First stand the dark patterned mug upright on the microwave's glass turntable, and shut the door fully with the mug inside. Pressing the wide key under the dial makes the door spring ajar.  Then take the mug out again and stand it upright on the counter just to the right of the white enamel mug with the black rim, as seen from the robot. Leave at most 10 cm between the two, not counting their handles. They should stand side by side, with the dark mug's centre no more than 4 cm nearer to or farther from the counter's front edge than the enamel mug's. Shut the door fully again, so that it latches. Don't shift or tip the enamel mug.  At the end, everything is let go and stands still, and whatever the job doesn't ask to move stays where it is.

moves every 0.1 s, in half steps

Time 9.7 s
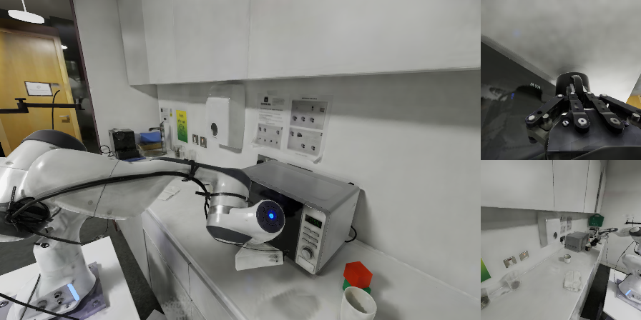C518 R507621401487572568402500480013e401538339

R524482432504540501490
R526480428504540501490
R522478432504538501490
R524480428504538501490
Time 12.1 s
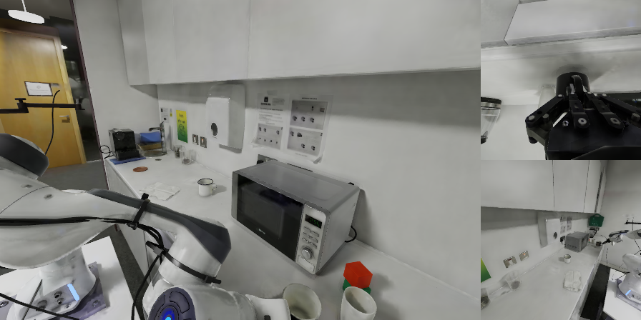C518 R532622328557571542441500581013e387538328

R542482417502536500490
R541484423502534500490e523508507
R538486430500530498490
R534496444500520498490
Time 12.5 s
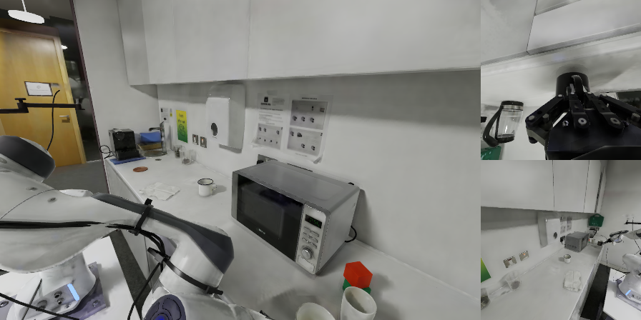C518 R535622319562571534453499588013e389538328

R530506455500512498490
R527514464500508498490
R528514468500506498490
R526512470
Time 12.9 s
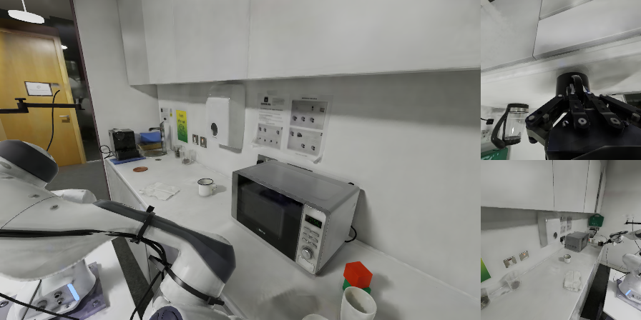C518 R536625314563571531457499590013e391540327

R525504476
R525500478
R523502480
R524504482
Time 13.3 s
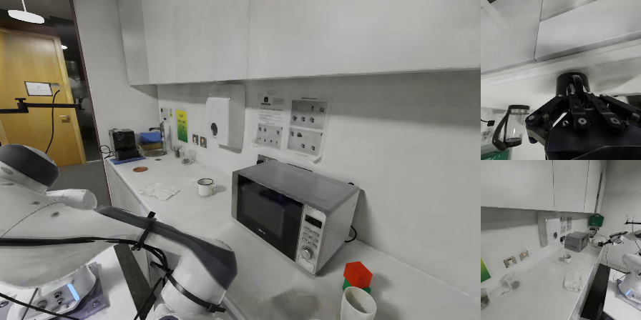C518 R537627313563571531457499590013e391542327

R522508483
R520506483
R518506483
R516506486
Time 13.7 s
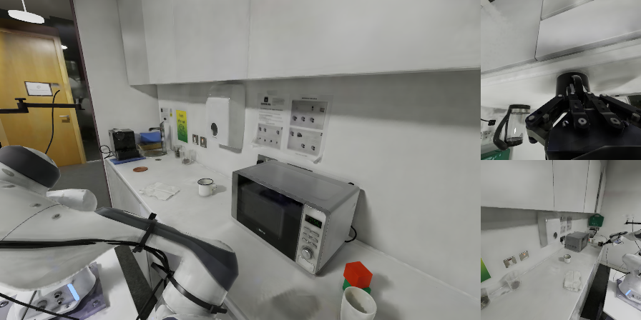C518 R537627313564571531458499591013e392543327

R514506486
R514506486
R514506486
R514506486
R514506486
R514506486
R512506486
R509504491
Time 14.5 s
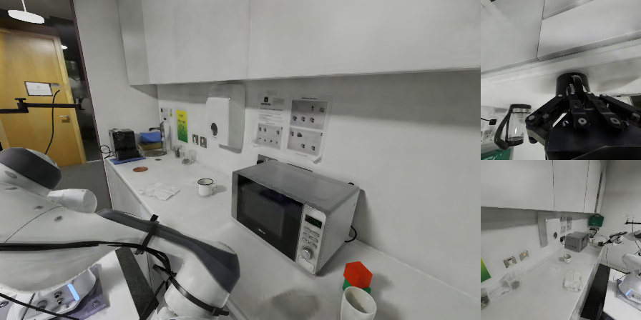C518 R539628312564571530458500591013e393544327

R505504493
R503504493
R503504493
R503504493
R503504493500500500538
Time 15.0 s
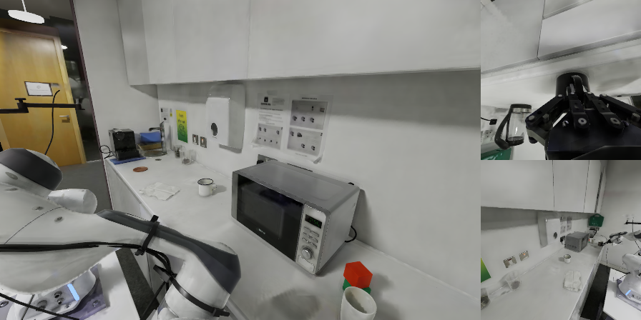C518 R539628312564571530458500591013e393544326

R503504495500500500538
R501504496500500500537
R501502496500500500528
R501500496500500500519
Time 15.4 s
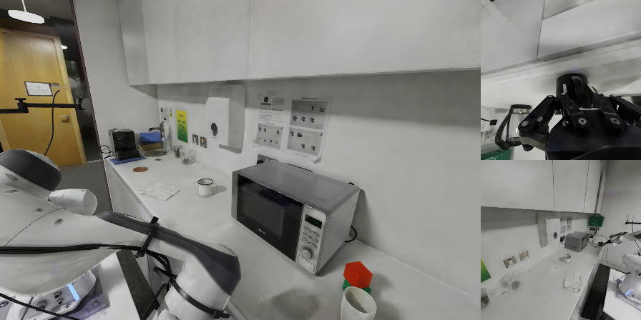C518 R539628312564570530458499591039e393544326

R501498496498500500511
R501498496
R501498496
R501498496
hold
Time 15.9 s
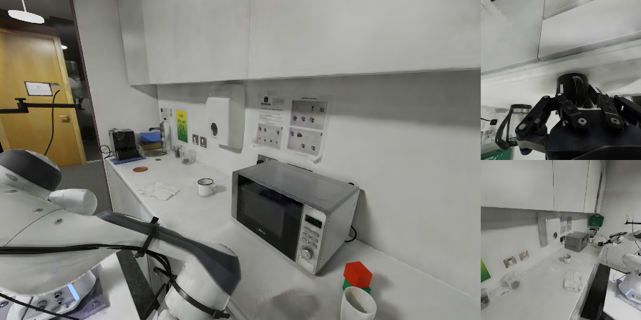C518 R539628311564570530458500591050e393544326

hold
hold
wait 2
R492474497
R485448494
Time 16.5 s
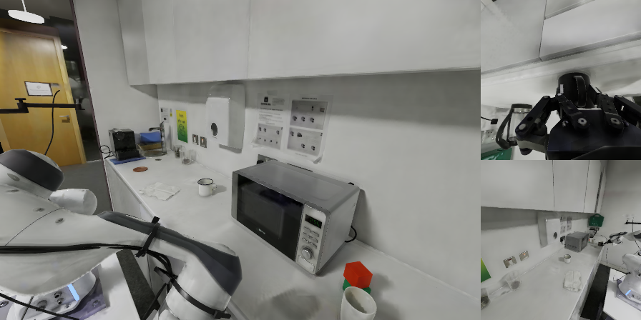C518 R539627311565570529458501591050e393544327

R477416495
R465394499
R462390534506492501460
R461400564508488499460
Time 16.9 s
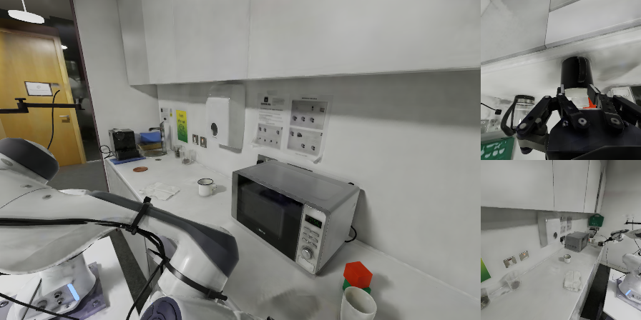C518 R539613310566569529458503591043e390539329

R467434596510486499460
R474466613510484497462
R477488621508482497471e472478502
R479498588506486497480
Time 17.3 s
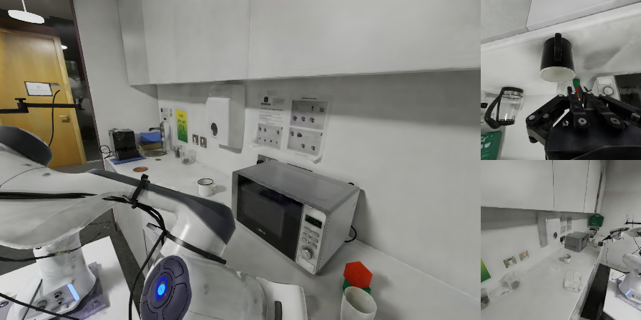C518 R539606324565567536452500587006e387534330

R482500582505488495489
R486502581505486493500
R492502594505484491500
R501508603505484491500
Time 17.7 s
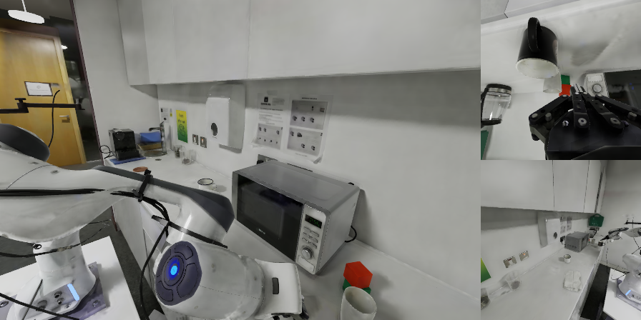C518 R539605335564565541446500584000e387534330

R509516606507484491500
R515522603507486491500
R525532599507486491500
R532540594507488491500
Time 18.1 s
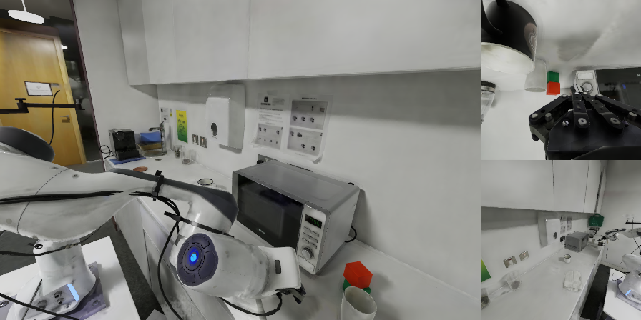C518 R542608349563563546441499581000e390536331

R535546590507488491500
R542552581505490491500
R547556572505492491500
R549554562503492493500
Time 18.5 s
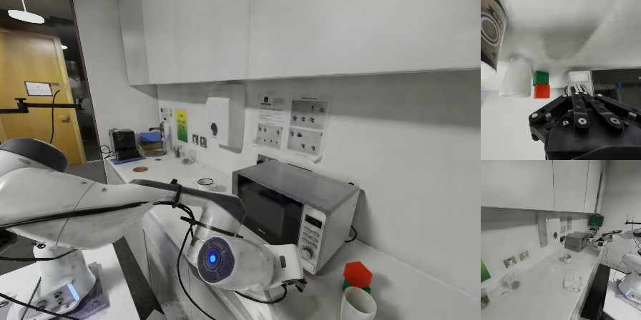C518 R547616362562561550438499578000e397542331

R541542545503494493500
R537534535503496493500e536552495
R534526527501496494500
R530524524501496494500
